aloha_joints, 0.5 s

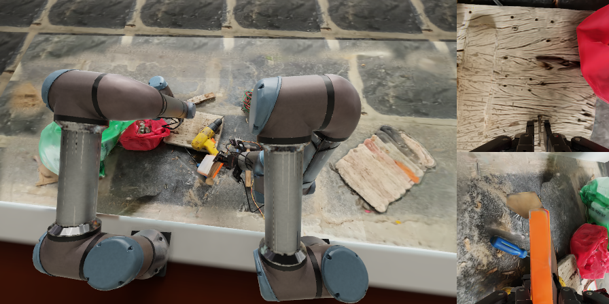R joints 96 -34 139 -215 -48 40, 382 67 186, 20 69 -70, 36 61 70, 27. L joints 85 -25 85 -149 -96 0, 688 314 53, -1 -12 -99, 9 99 -12, 13. Camera 91 -6 1067, 36 2 -93, 4 -100 -1
[1.475, -0.438, 1.478, -2.604, -1.683, 0.000, 0.15, 1.669, -0.597, 2.428, -3.761, -0.834, 0.699, 0.30]

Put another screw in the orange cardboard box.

[1.476, -0.422, 1.468, -2.610, -1.683, 0.001, 0.16, 1.669, -0.597, 2.428, -3.761, -0.834, 0.699, 0.00]
